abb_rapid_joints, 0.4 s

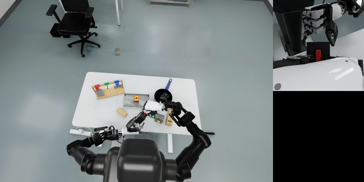R joints 58 -39 38 89 -93 36 26, 339 -48 185, -57 49 -66, 45 86 25, 9, tips -54 122 195, -56 170 188, -63 128 153, -84 130 144, -104 131 134. L joints -16 30 -32 -110 -92 14 19, 298 -17 148, 89 -44 -9, -45 -86 -25, 66, tips 39 109 194, 39 196 189, 56 130 159, 76 134 150, 96 137 141. Camera 67 10 1147, 43 2 -90, 7 -100 2
T_ROB_R: MoveAbsJ [57.9,-39.1,38.5,88.6,-93.1,36.2,26.4], vmax, fine, tool0;
T_ROB_R: g_MoveTo 8.7;
T_ROB_R: Set_thumb [-53.9,121.9,195.4];
T_ROB_R: Set_index [-56.1,169.8,187.8];
T_ROB_R: Set_middle [-63.5,128.2,152.5];
T_ROB_R: Set_ring [-83.9,130.4,144.1];
T_ROB_R: Set_little [-103.5,130.9,133.8];
T_ROB_L: MoveAbsJ [-15.8,29.5,-31.7,-109.6,-92.1,13.8,18.8], vmax, fine, tool0;
T_ROB_L: g_MoveTo 66.5;
T_ROB_L: Set_thumb [38.7,109.2,194.1];
T_ROB_L: Set_index [39.4,196.1,189.1];
T_ROB_L: Set_middle [55.6,130.4,158.9];
T_ROB_L: Set_ring [75.7,134.4,150.0];
T_ROB_L: Set_little [95.5,137.3,140.7];

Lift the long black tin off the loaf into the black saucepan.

T_ROB_R: MoveAbsJ [57.8,-39.1,38.5,88.6,-93.1,36.2,26.4], vmax, fine, tool0;
T_ROB_R: g_MoveTo 0.0;
T_ROB_R: Set_thumb [-53.9,121.7,195.4];
T_ROB_R: Set_index [-56.1,170.0,187.8];
T_ROB_L: MoveAbsJ [-13.9,31.5,-31.4,-111.9,-91.1,12.7,19.0], vmax, fine, tool0;
T_ROB_L: g_MoveTo 70.6;
T_ROB_L: Set_thumb [38.7,109.3,194.1];
